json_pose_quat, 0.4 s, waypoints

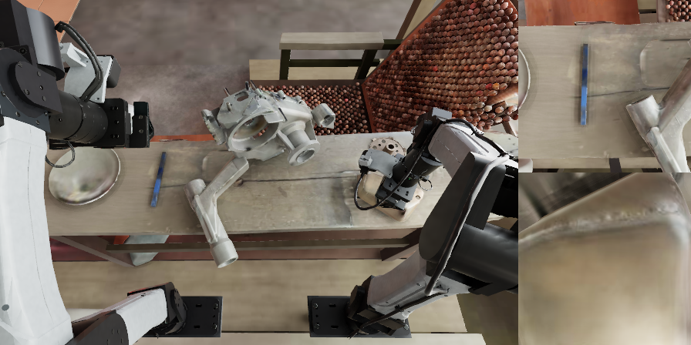R 278 -302 37, 2 8 -100, 86 -51 -3, 77. L 273 244 305, 47 1 -88, 2 -100 0, 98. Camera -7 6 696, 46 1 -89, 0 -100 -1
{"right": {"position": [0.278, -0.302, 0.037], "rotation": [0.030, -0.867, -0.496, -0.026], "gripper": 0.077}, "left": {"position": [0.273, 0.244, 0.305], "rotation": [0.001, -0.970, -0.008, -0.242], "gripper": 0.098}}

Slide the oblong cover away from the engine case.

{"right": {"position": [0.286, -0.347, 0.045], "rotation": [0.029, -0.867, -0.497, -0.035], "gripper": 0.071}}
